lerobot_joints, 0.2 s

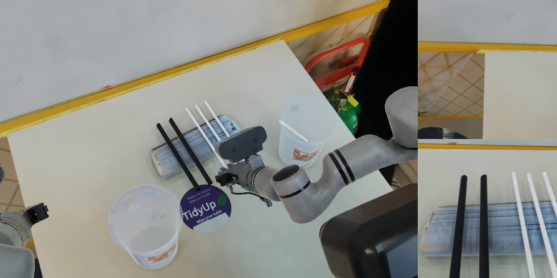R joints 72 111 -156 -76 -155 -69 -84, 435 -9 48, 61 5 -79, 9 -100 0, 15. L joints -28 -16 132 110 86 32 145, 396 394 267, 57 2 -82, 3 -100 0, 19. Camera 7 233 973, 48 -22 -85, -41 -91 0
{"right_j1.pos": 71.9, "right_j2.pos": 110.6, "right_j3.pos": -155.6, "right_j4.pos": -75.7, "right_j5.pos": -154.9, "right_j6.pos": -68.6, "right_j7.pos": -84.1, "right_grip.pos": 23, "left_j1.pos": -28.5, "left_j2.pos": -16.0, "left_j3.pos": 132.3, "left_j4.pos": 110.3, "left_j5.pos": 85.8, "left_j6.pos": 32.1, "left_j7.pos": 145.0, "left_grip.pos": 29}

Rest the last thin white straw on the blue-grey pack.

{"right_j1.pos": 72.6, "right_j2.pos": 109.1, "right_j3.pos": -154.7, "right_j4.pos": -78.6, "right_j5.pos": -153.7, "right_j6.pos": -70.6, "right_j7.pos": -84.1, "right_grip.pos": 23, "left_j1.pos": -28.5, "left_j2.pos": -16.0, "left_j3.pos": 132.3, "left_j4.pos": 110.3, "left_j5.pos": 85.8, "left_j6.pos": 32.1, "left_j7.pos": 145.0, "left_grip.pos": 31}
